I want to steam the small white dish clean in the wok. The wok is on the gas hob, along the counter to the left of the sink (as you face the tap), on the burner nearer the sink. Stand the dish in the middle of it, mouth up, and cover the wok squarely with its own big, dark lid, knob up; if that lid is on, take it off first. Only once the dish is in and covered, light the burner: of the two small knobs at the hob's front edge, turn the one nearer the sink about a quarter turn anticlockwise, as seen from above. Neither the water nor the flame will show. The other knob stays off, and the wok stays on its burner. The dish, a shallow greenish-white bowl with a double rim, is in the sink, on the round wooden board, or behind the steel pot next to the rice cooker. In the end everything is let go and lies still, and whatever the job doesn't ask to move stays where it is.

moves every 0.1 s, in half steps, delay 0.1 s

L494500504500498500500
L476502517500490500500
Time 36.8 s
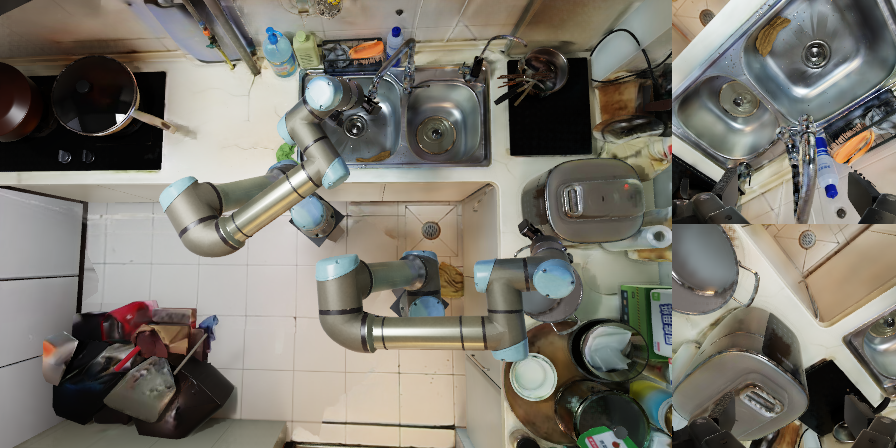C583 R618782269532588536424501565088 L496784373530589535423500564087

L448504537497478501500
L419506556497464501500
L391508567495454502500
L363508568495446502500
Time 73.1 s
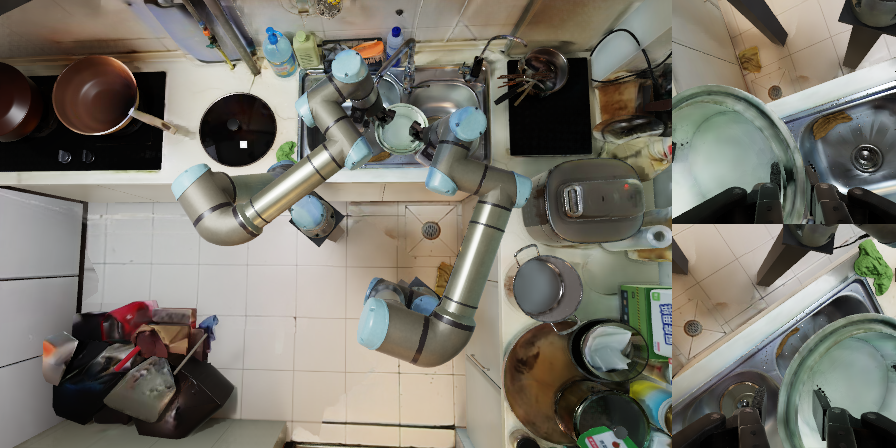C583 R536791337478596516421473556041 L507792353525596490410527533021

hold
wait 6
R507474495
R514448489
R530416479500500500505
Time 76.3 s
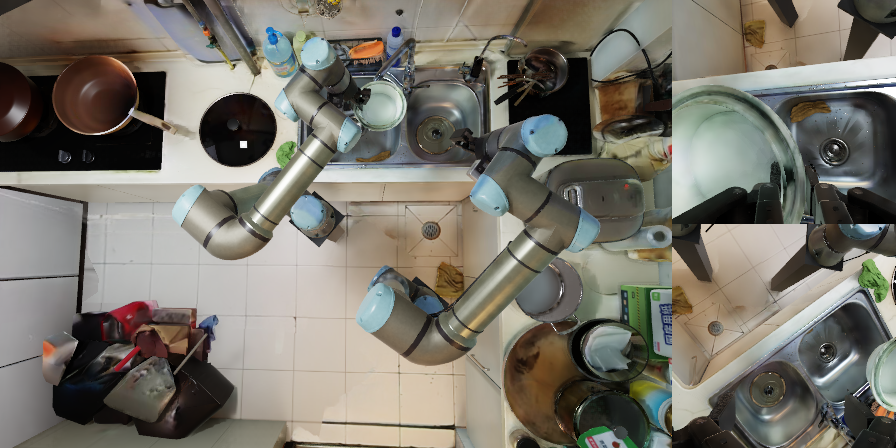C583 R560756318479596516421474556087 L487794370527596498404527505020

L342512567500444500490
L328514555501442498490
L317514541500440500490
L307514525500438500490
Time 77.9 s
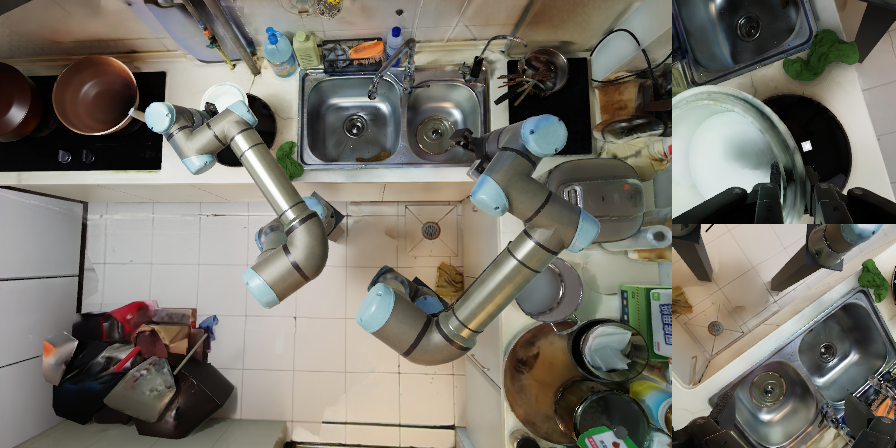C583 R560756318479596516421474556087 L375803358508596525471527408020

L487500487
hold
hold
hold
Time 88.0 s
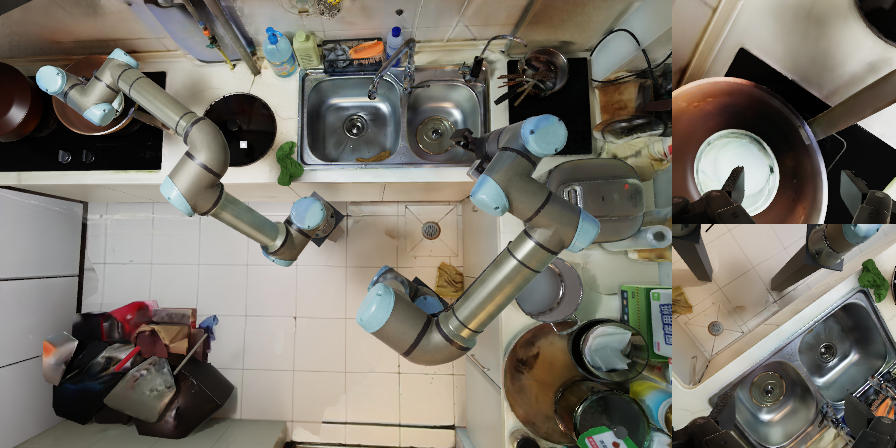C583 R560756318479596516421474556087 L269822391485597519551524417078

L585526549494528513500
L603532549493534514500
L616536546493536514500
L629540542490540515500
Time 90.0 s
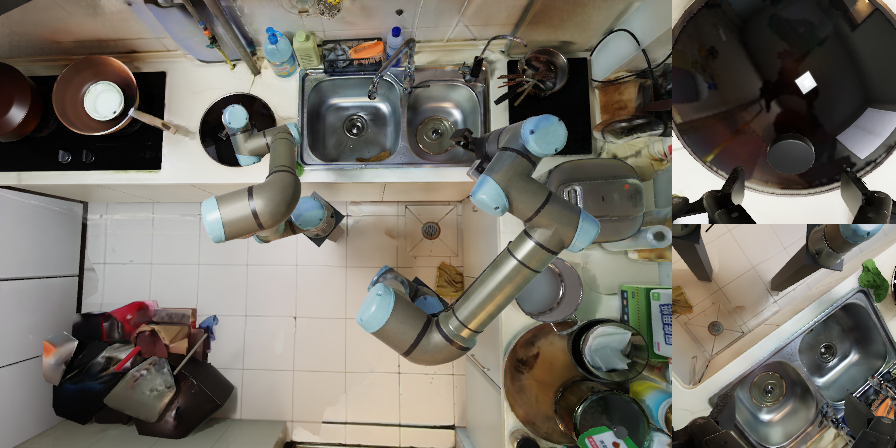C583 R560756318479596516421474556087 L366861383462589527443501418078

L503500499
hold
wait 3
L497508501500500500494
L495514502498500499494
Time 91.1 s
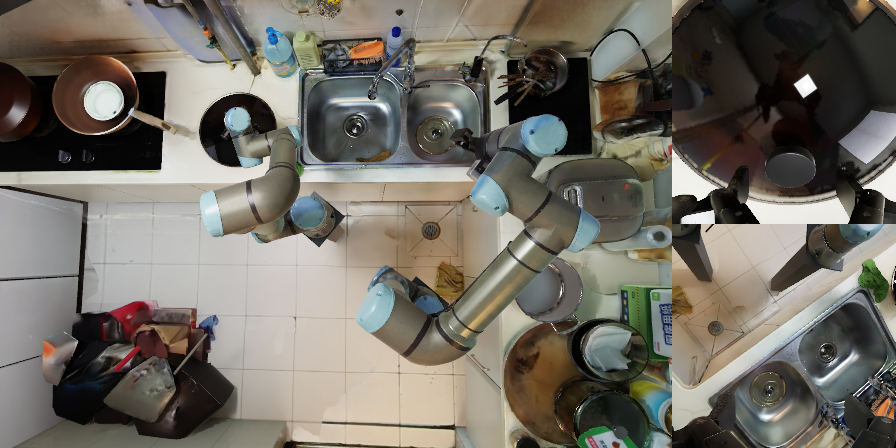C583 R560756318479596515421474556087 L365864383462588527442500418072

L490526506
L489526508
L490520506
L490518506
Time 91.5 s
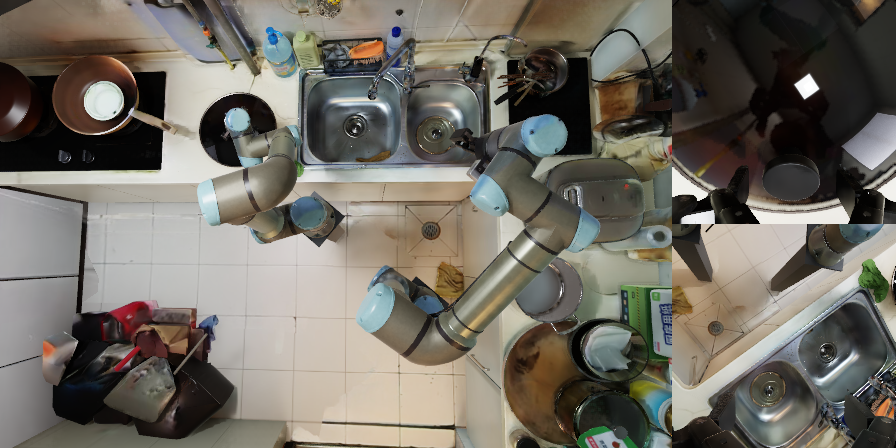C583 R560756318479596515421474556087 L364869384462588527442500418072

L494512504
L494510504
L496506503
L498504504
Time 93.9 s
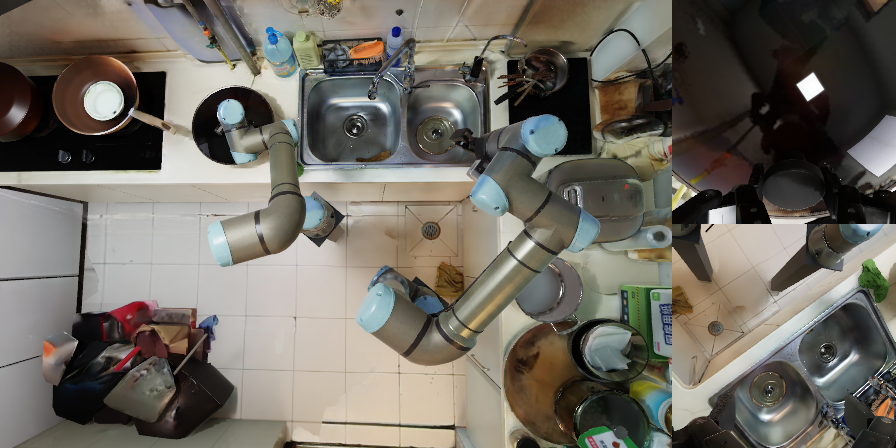C583 R560756318479596515421474556087 L366845381462589526442499418048

L500372482
L479380479
L463388475
L439406470
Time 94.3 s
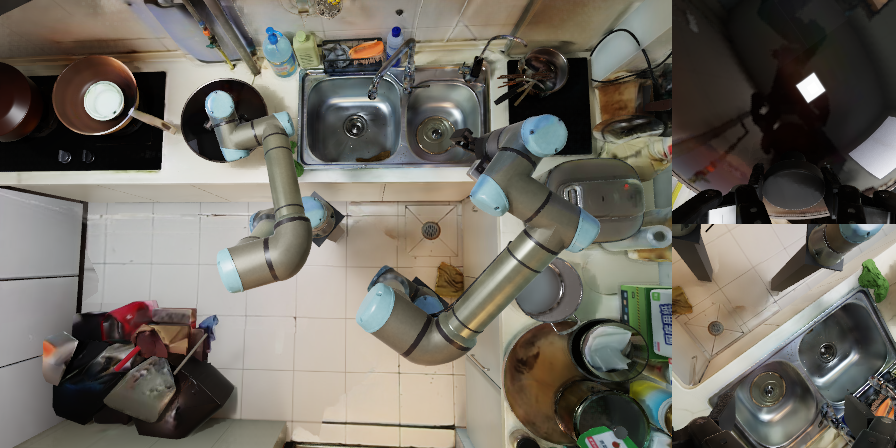C583 R560756318479596515421474556087 L365822378462589526442499418048

L427416466
L426436470
L436450475
L464474487
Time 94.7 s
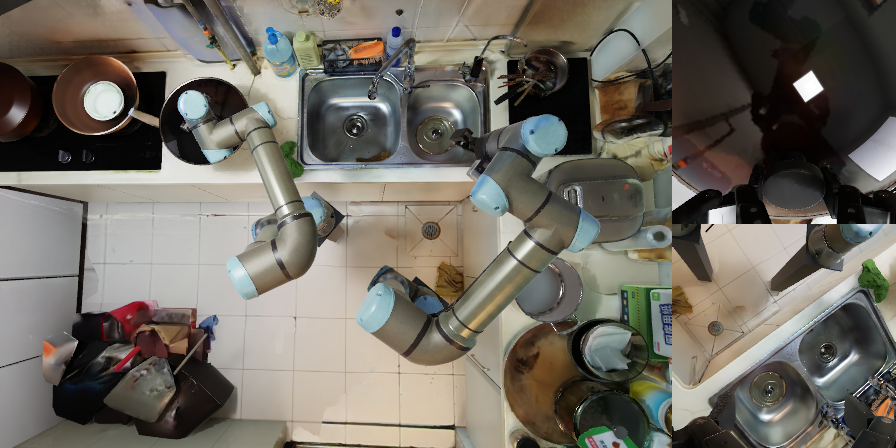C583 R560756318479596515421474556087 L354809372462589527442500418048

L485488495
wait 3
L493496505
L480488517
L460474536
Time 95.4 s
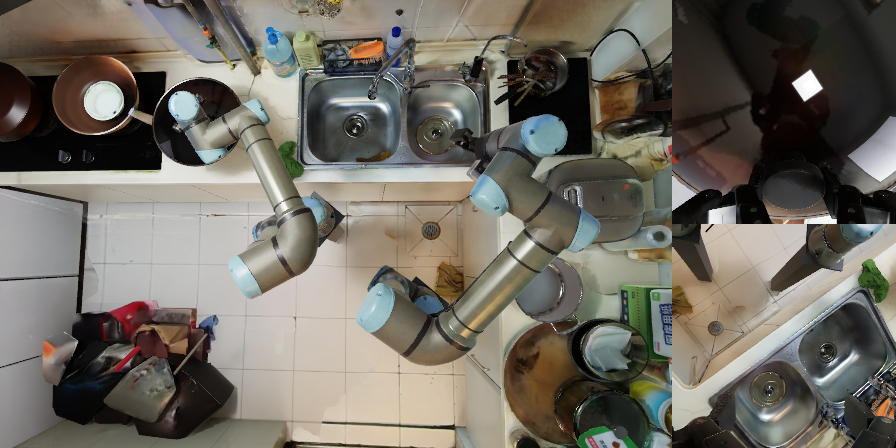C583 R560756318479596515421474556087 L350806371462589527442500418048

L440464553501498503490
L417460568
L396460580
L373462589
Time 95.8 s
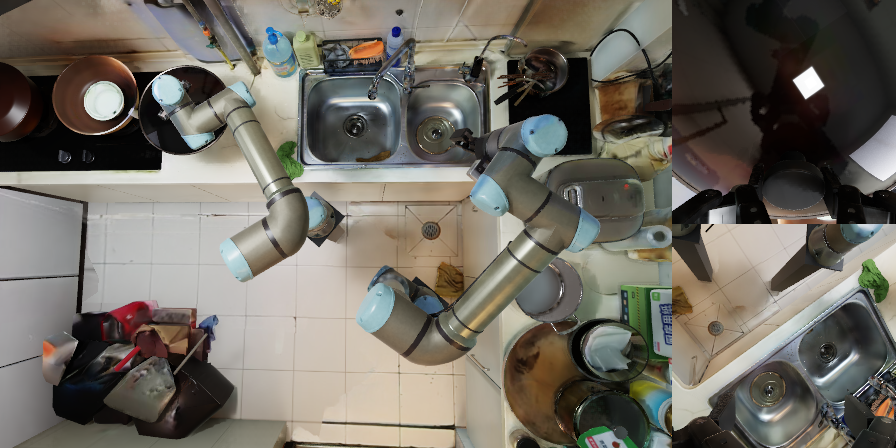C583 R560756318479596515421474556087 L338800381461588527443499418048

L356472592500498500490
L338486592501496503490
L322500588
L313516579
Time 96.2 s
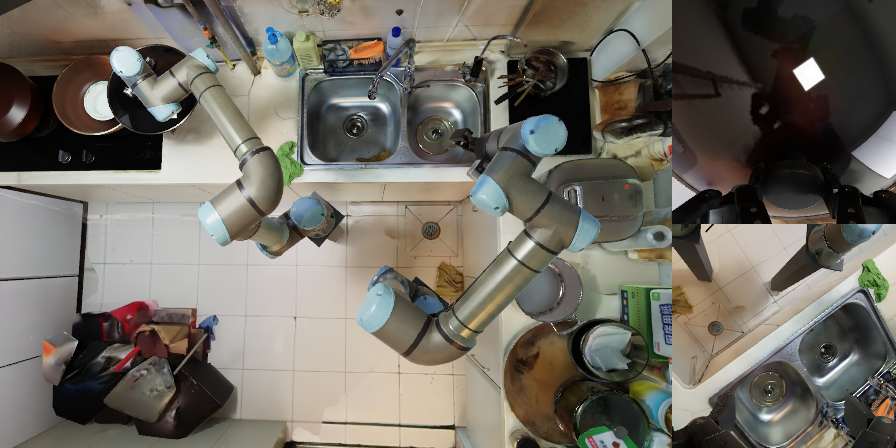C583 R560756318479596515421474556087 L311795398460588526444499417048

L309532566501498503490
L310548551
L314562537500498504490
L321570523
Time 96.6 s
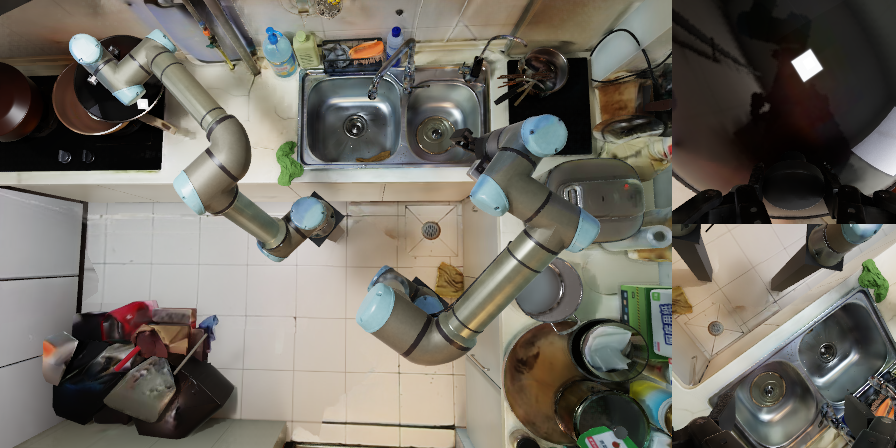C583 R560756318479596515421474556087 L277801410458587526445499416048

L337578509498498504490
L356576498
L380572490501498503490
L402562485
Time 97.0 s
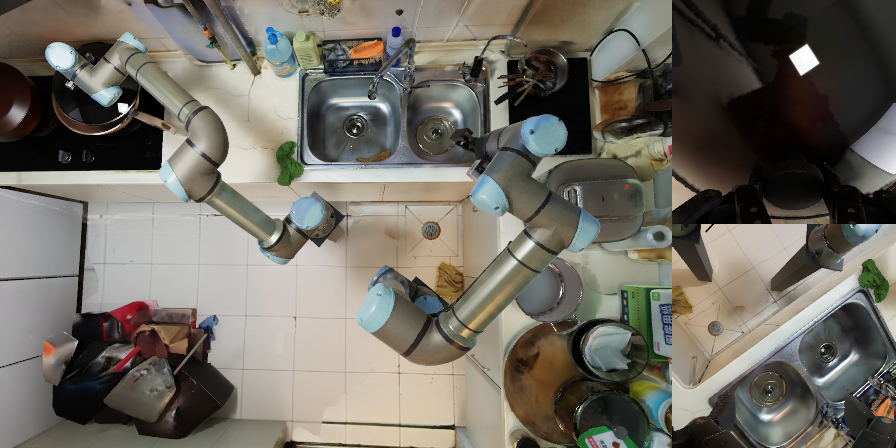C583 R560756318479596515421474556087 L251813412456586525446497416048

L427548486
L455530491499500502490
L482514496
L495504497
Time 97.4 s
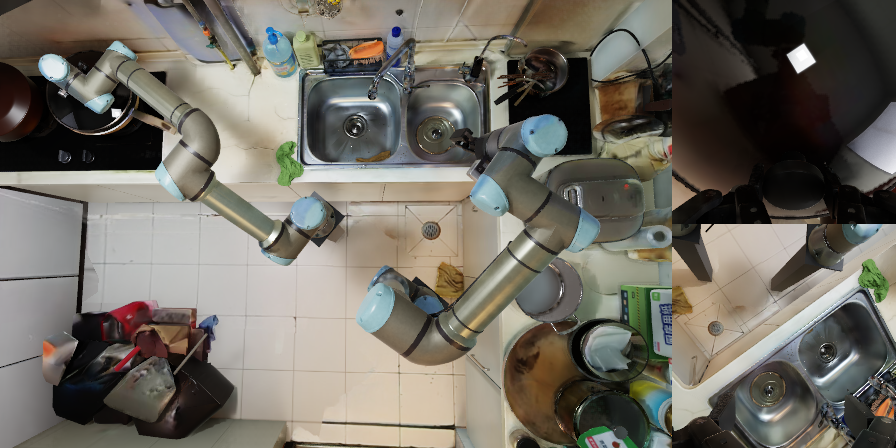C583 R560756318479596516421474556087 L236823410455586525446497416048

L498500499
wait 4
L501502498
L501504498
L500506500
L500502500
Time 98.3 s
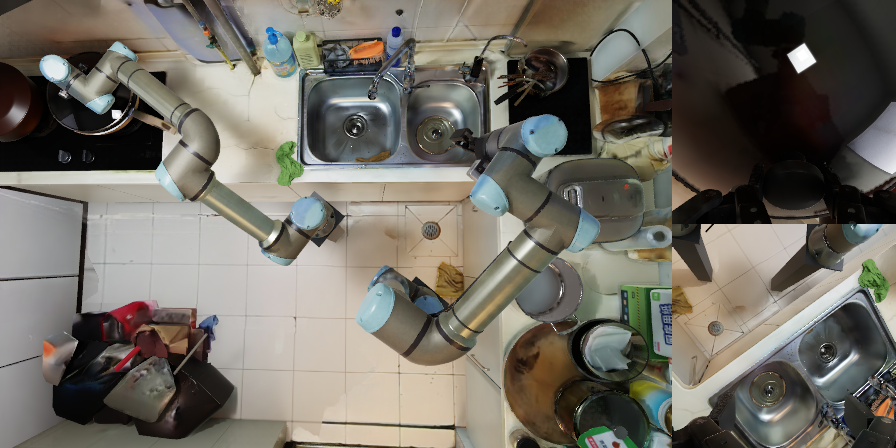C583 R560756318479596516421474556087 L236824410455586525446496416048

hold
L500506500
hold
L500504500
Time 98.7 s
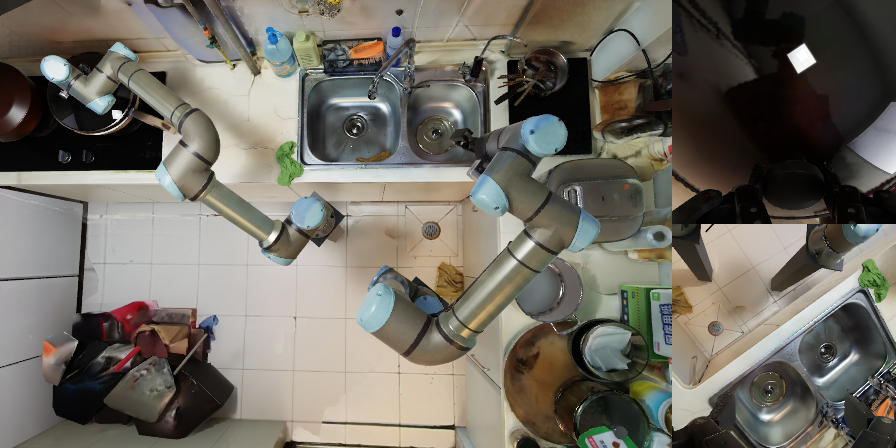C583 R560756318479596516421474556087 L236825410455586525446496416048

L500506500
L500506500
L500504500
L500506500
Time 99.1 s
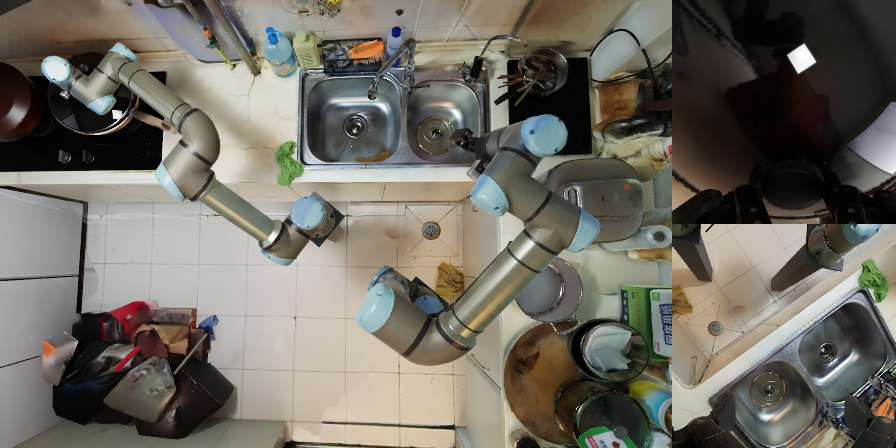C583 R560756318479596516421474556087 L235826410455585525446496416048

L500508500
L500504500
L500504500
L500506500
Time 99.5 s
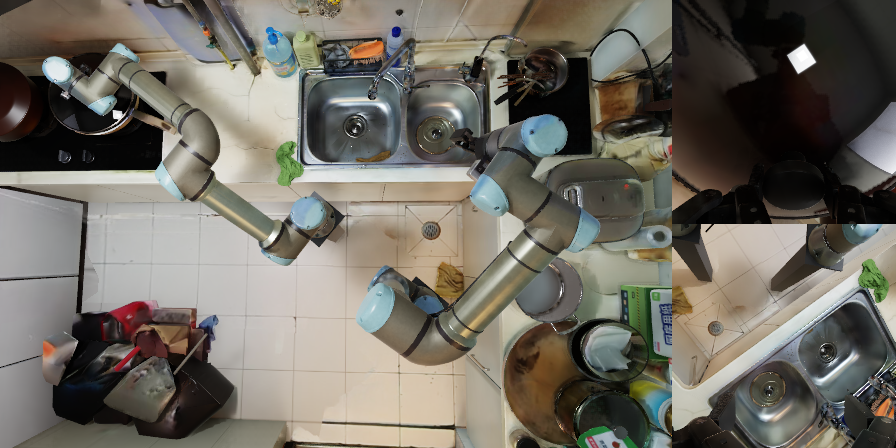C583 R560756318479596516421474556087 L235827410455585525446496416048

L500504500
L500506500
L500508500
L500506500
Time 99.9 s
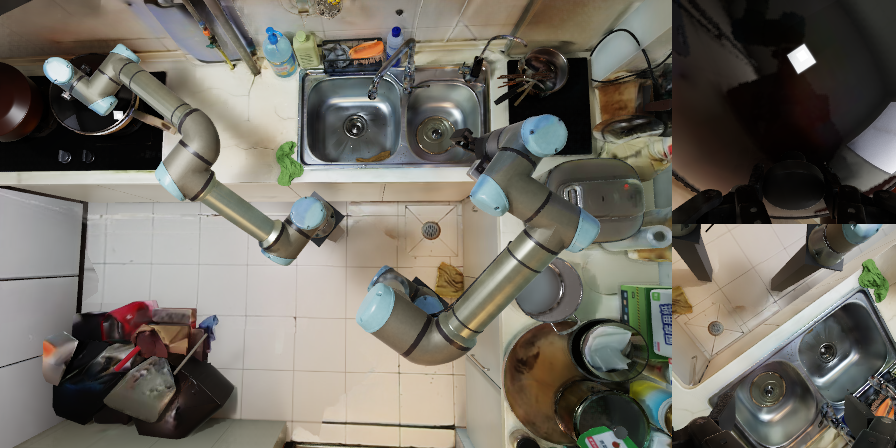C583 R560756318479596516421474556087 L235827410455586525446496416048

L500506500
L501506498
L500504500
L500506500
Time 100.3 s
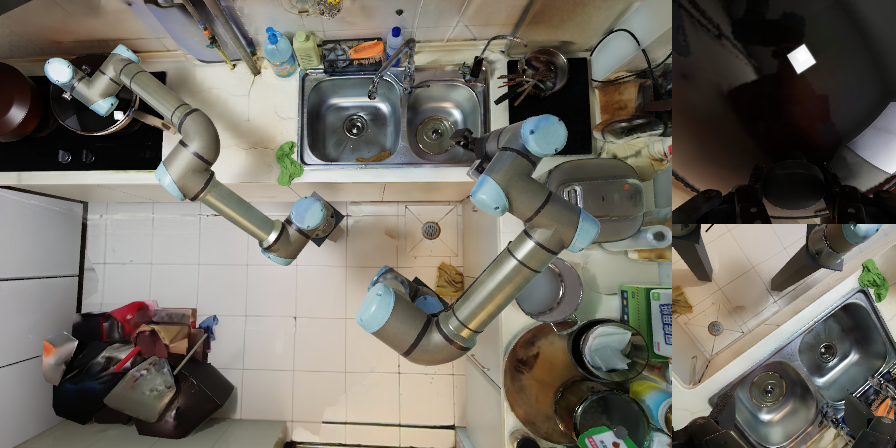C583 R560756318479596516421474556087 L235828410455585525446496416048

L500504500
L500506500
L500508500
L503508499
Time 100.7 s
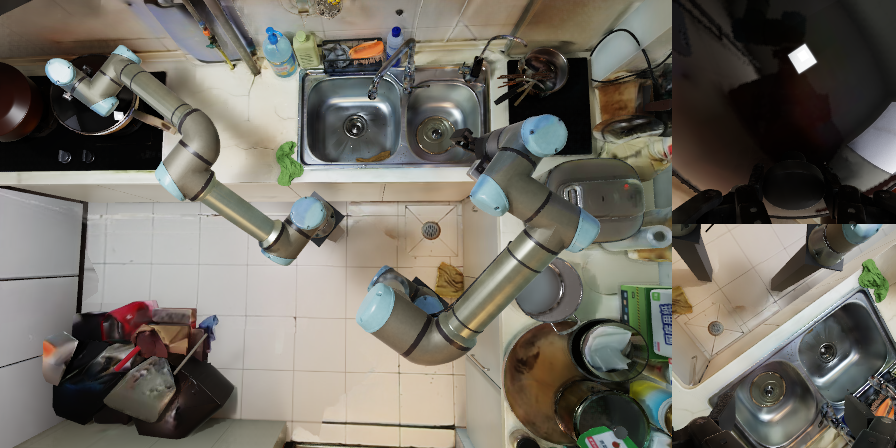C583 R560756318479596516421474556087 L235829410454585525446496416048

L503510499
L503512499
L500500500500500500490
hold
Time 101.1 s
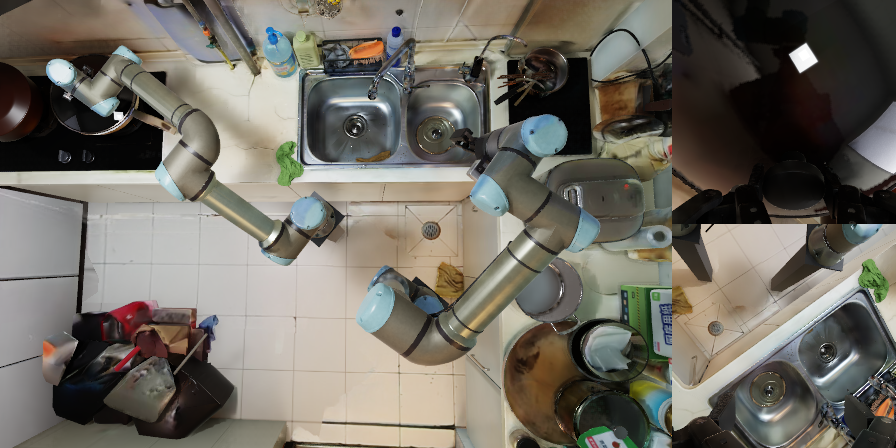C583 R560756318479596516421474556087 L235829410454585526446497416048

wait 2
L500500500500500500524
L500500500500500500524
L500500500500500500524
L500502500500500500517
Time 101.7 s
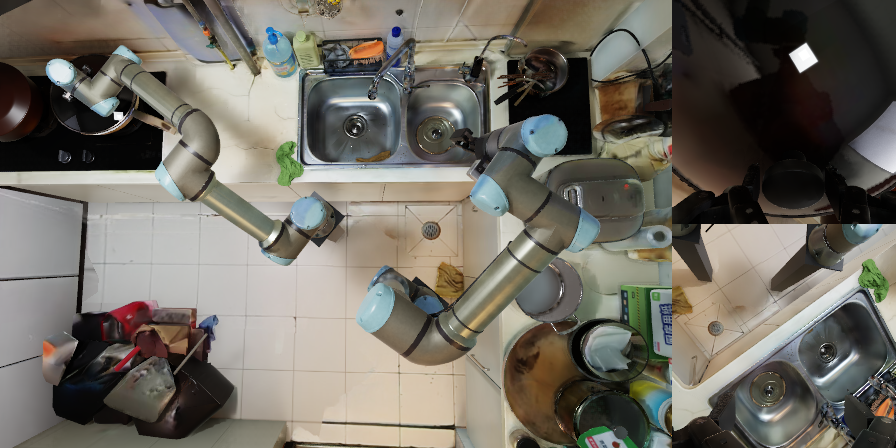C583 R560756318479596516421474556087 L235829410454585526446497416061

L500502500500500500505
hold
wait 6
L506482487
L512462477500502500500
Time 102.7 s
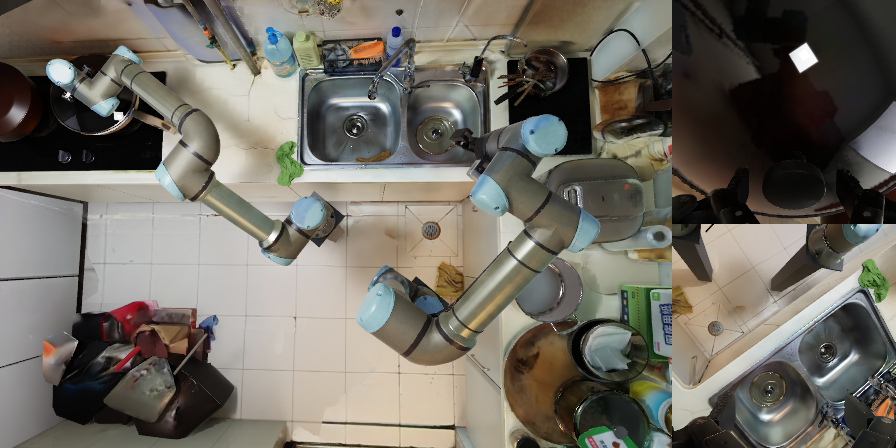C583 R560756318479596516421474556087 L235829410454585526446497416072

L512438453502506501494
L508428439504508502494
L499426417504510502488
L490426408505510503493
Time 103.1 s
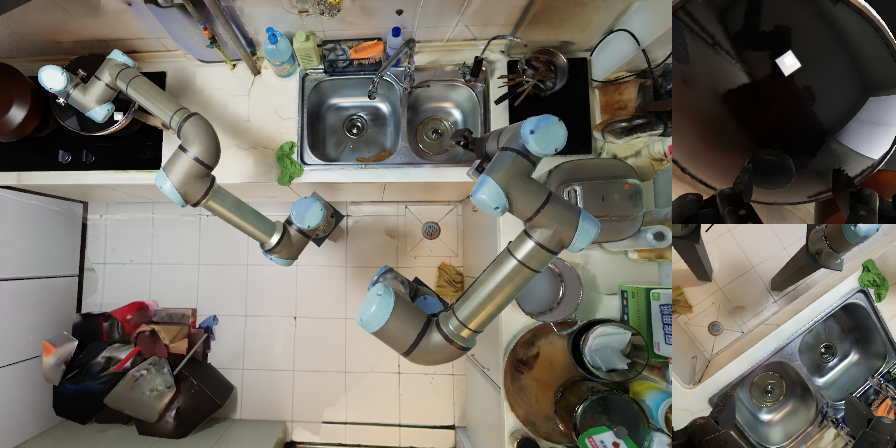C583 R560756318479596516421474556087 L237820401455585528443497418066

L484426398505512503486
L483428400505514503492
L484428398504514502486
L483426400505514503493
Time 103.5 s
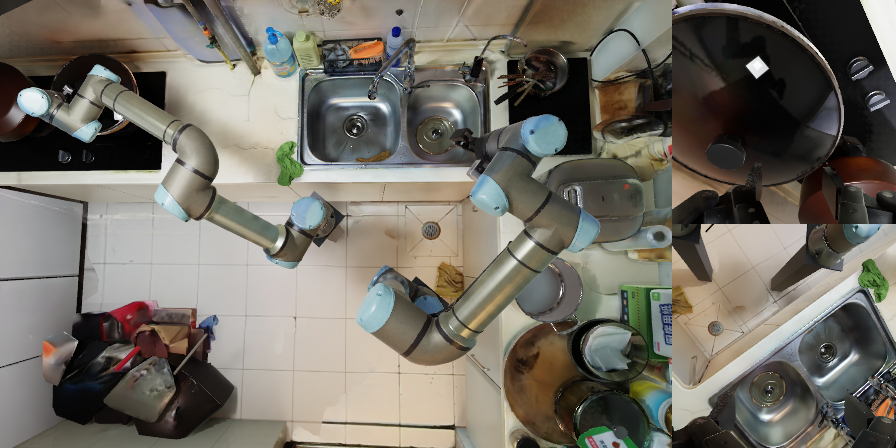C583 R560756318479596516421474556087 L234808384456583534437499422052

L484428403505512503486
L485430405504512504493
L486440420503510504490
L488448434504508502500
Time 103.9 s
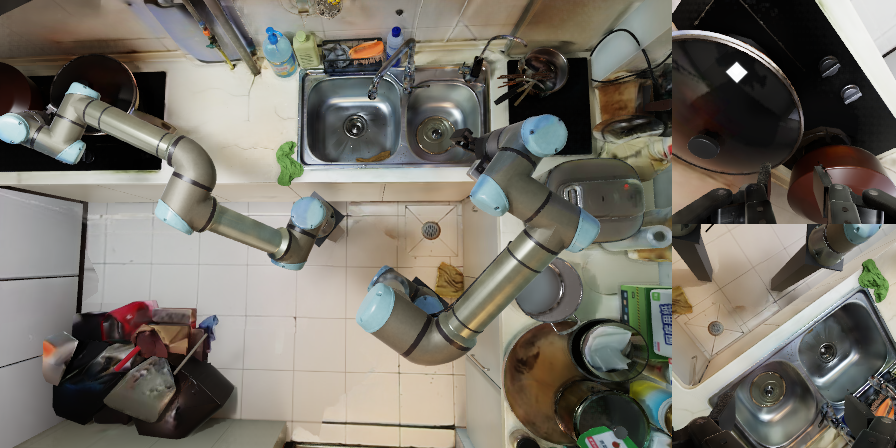C583 R560756318479596516421474556087 L231798368458582539432500427037

L495468466
L498490486
hold
hold
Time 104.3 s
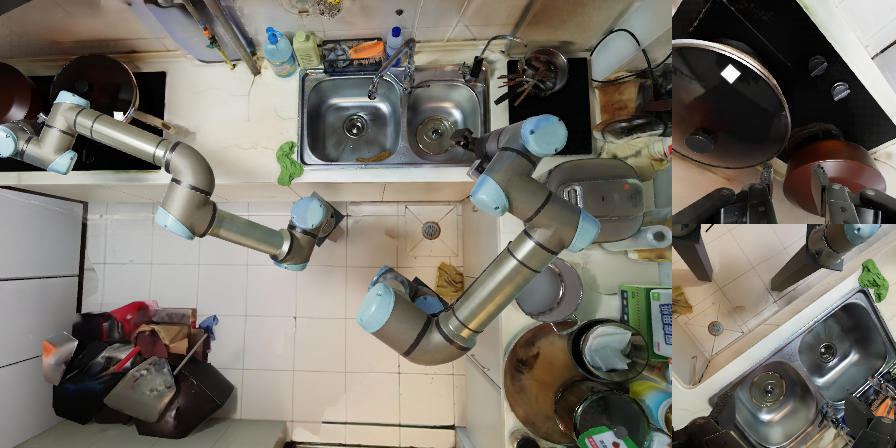C583 R560756318479596516421474556087 L230791360459581542429501429034

hold
L490514502499504502500
L462558508501508503500
L427624517504516502500
L400688517505520503500
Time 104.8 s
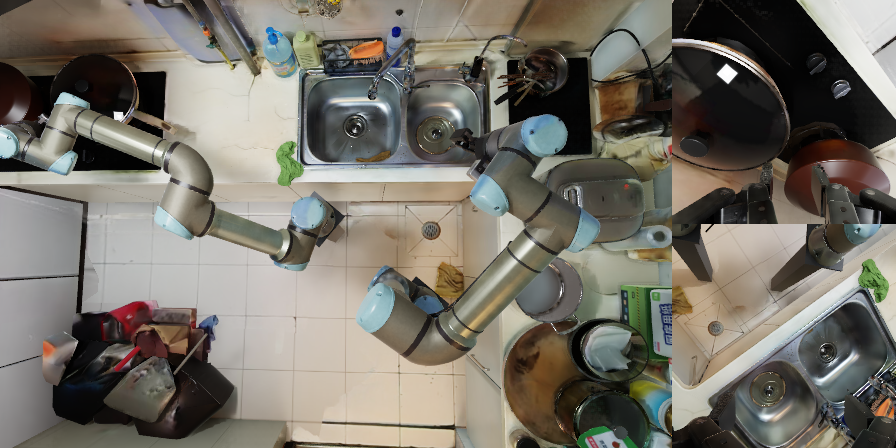C583 R560756318479596516421474556087 L226797361459580544427500432034

L391734513507526504500
L401762502508526506500
L419764491510526507500
L445746484510524507500
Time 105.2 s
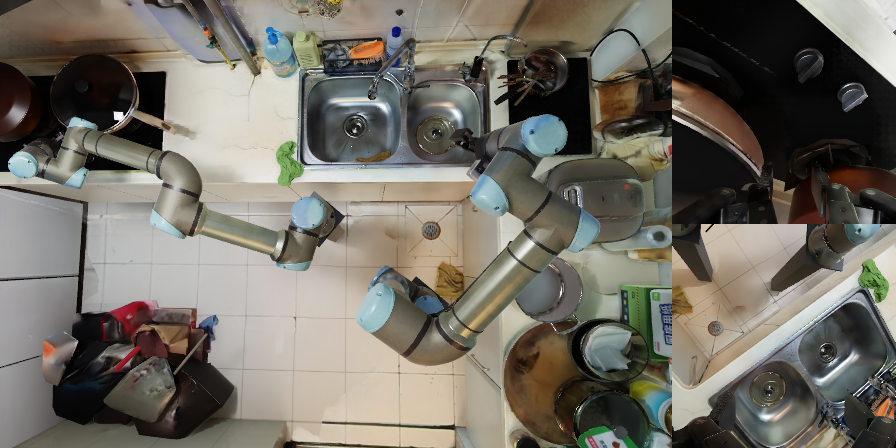C583 R560756318479596516421474556087 L208839363465577553417501444034

L466700483508520506500
L484632488504512504500
L495560493
L499516497
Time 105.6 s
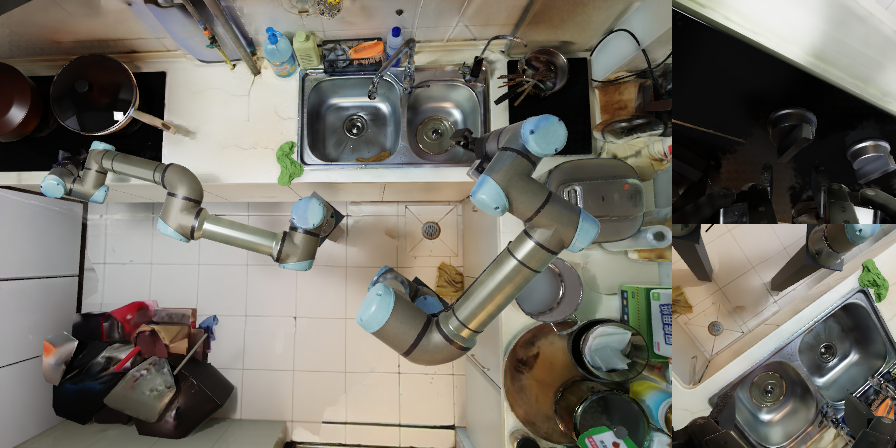C583 R560756318479596516421474556087 L202871361468573560412500453034

L501504498
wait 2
L499504497
L499506497
L498508499
L498508499
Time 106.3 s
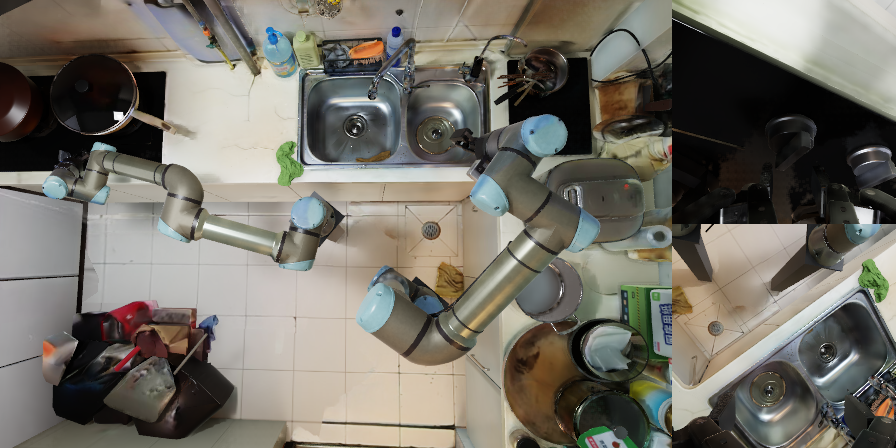C583 R560756318479596516421474556087 L202873360468573560412500453034

L498508499
L500508500501500498500
L500506500
L501506498
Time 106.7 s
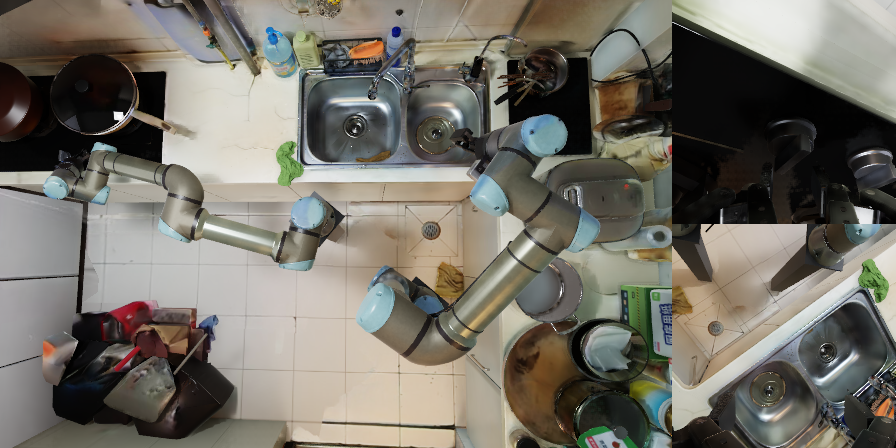C583 R560756318479596516421474556087 L201874360468573560412500453034

L501508498
L501510498
L498506499
L500508500
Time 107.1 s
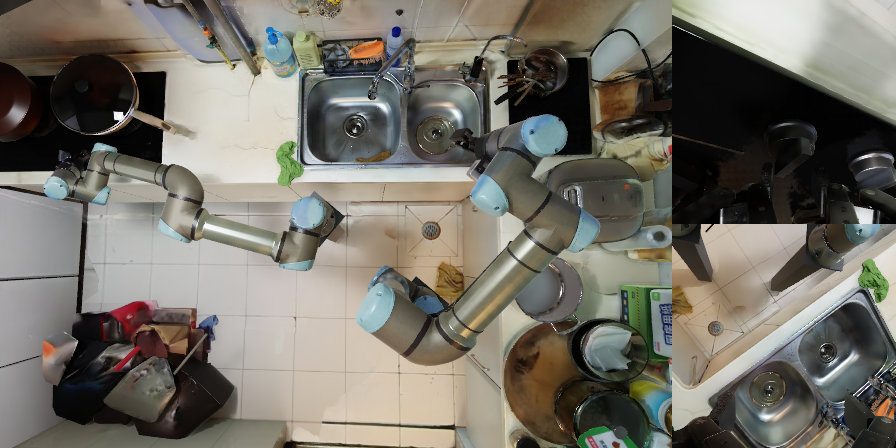C583 R560756318479596516421474556087 L201875360468573560412500453034

L500510500
L501508498
L500506500
L500506500
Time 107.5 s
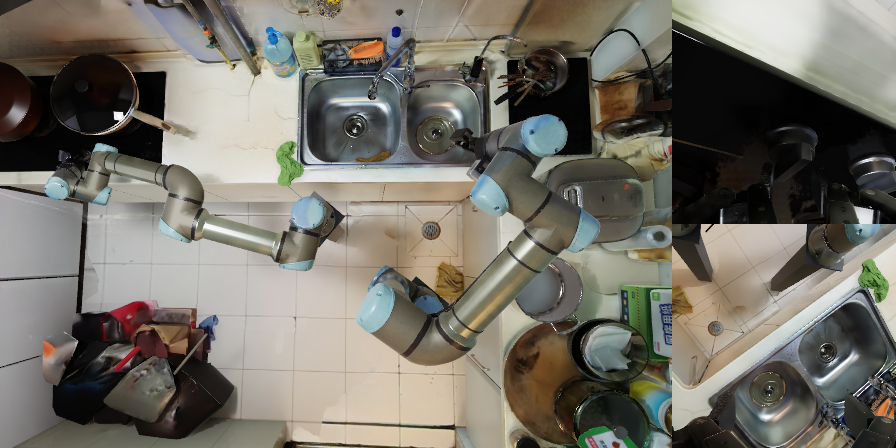C583 R560756318479596516421474556087 L201876360468573560412500453034

L500508500
L500510500
L500510500
L500508500
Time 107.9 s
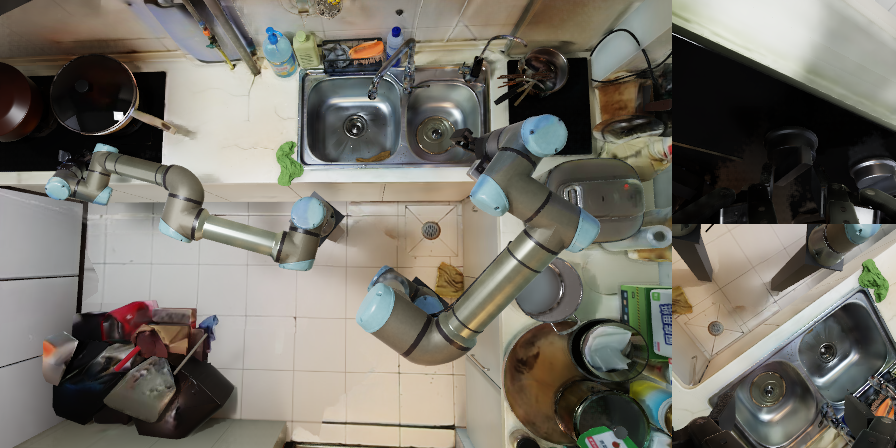C583 R560756318479596516421474556087 L201876360468573560412500453034

L500508500
L501510498
L501510498
L500508500
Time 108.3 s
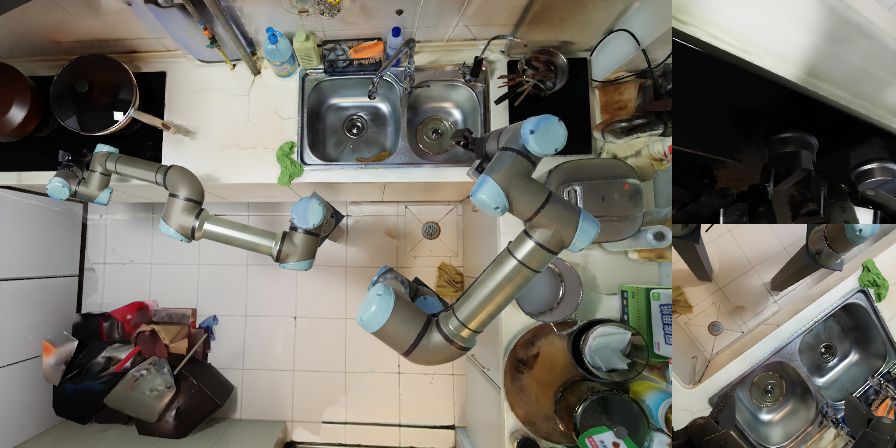C583 R560756318479596516421474556087 L201877360468573560412500453034

L500508500
L500510500
L500508500
L501510498
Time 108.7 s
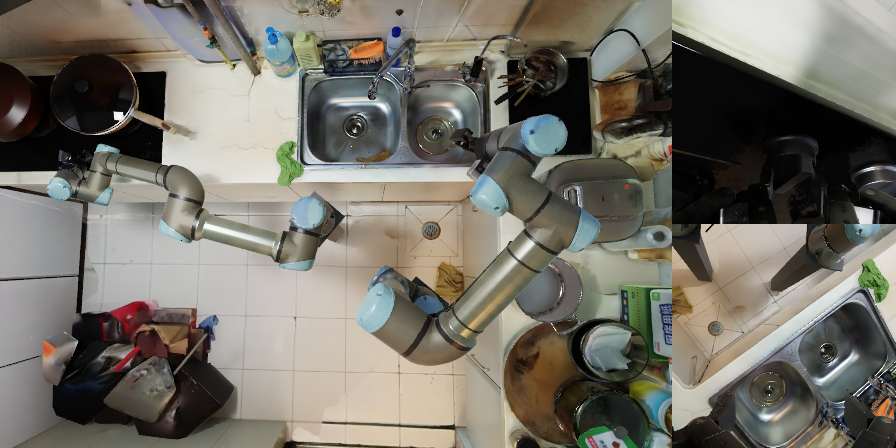C583 R560756318479596516421474556087 L201878360468573560412500453034

L500500500
hold
L500498500
hold
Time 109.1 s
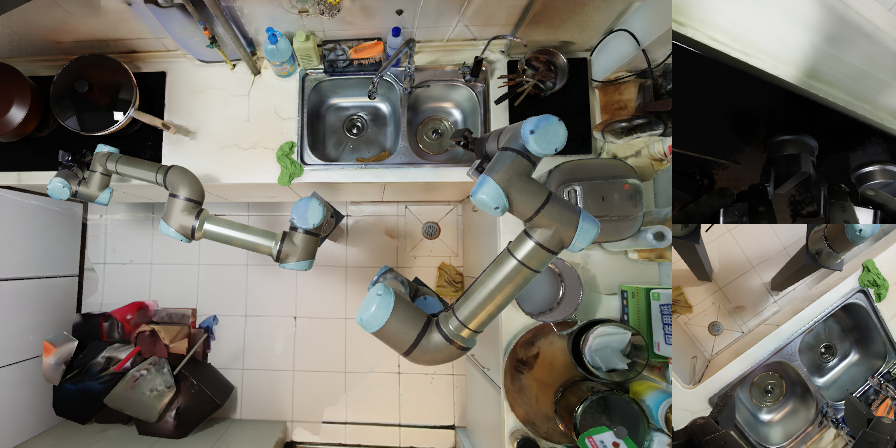C583 R560756318479596516421474556087 L201878360468573560412500453034

hold
hold
hold
L503500499500500500494
L503496499500500500494
